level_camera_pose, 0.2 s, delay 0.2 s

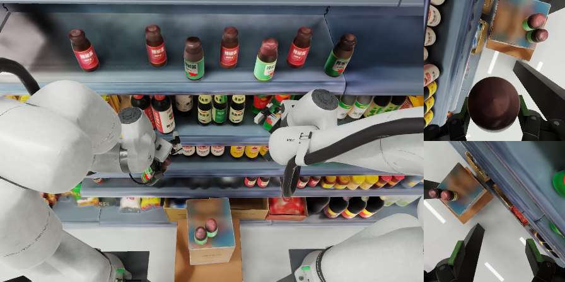R 227 881 508, -17 97 15, 63 -1 78, 81. L -183 989 483, 9 100 2, 35 -1 -94, 58. Camera 1025, 1 85 52, 100 -2 0
R557720377483597515563499578081 L454747371509600502535499406058

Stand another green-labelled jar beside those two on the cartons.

R564704378485596523576497564080 L456760373508600500515499401040
